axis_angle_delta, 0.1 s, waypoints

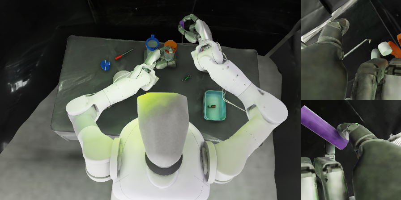R 606 -77 389, 51 76 -40, -85 53 -8, 16, tips -44 -82 196, -43 -106 196, -25 -78 96, -5 -81 91, 14 -87 81. L 535 -58 207, 25 -91 -34, 92 33 -21, 58, tips -53 62 199, -53 131 199, -26 76 99, -5 79 94, 13 84 83. Camera -35 50 1285, 29 0 -96, 4 -100 1

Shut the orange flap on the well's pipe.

right position: 0.0 0.0 0.0; rotation: -0.76 0.55 -0.34 0.3; gripper: 0.0; thumb: 0.0 0.0 0.0; index: 0.0 0.0 0.0
left position: -1.0 0.0 -2.6; rotation: -0.95 0.21 0.24 4.6; gripper: 6.0; thumb: 0.0 0.1 0.0; index: 0.0 -0.1 0.0
